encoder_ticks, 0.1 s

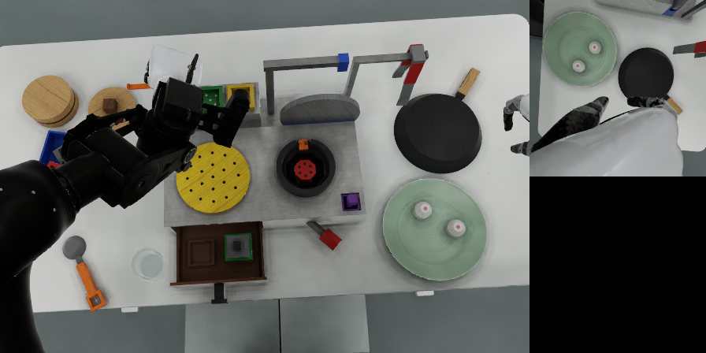R joints 43 -79 50 105 -88 36 -2, 393 -345 215, 6 18 -98, 98 15 9, 22, tips -1 126 192, 0 169 211, -15 120 159, -37 126 154, -58 132 150. L joints -107 7 43 -68 44 -5 34, 540 138 117, 9 14 -99, 98 -17 7, 46, tips 5 97 200, 6 175 212, 18 115 159, 40 119 155, 62 123 151. Camera 150 -4 866, 30 1 -95, -5 -100 -3
2539,1152,2619,3244,1049,2456,2023,22,-1,126,192,0,169,211,-15,120,159,-37,126,154,-58,132,150,834,2132,2535,1272,2546,1994,2439,46,5,97,200,6,175,212,18,115,159,40,119,155,62,123,151

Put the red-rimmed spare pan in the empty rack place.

2539,1152,2619,3244,1049,2456,2023,26,-1,127,192,0,169,211,-15,120,159,-37,126,154,-58,132,150,847,2121,2542,1279,2547,2009,2438,0,5,97,200,6,175,212,18,115,159,40,119,155,62,123,151
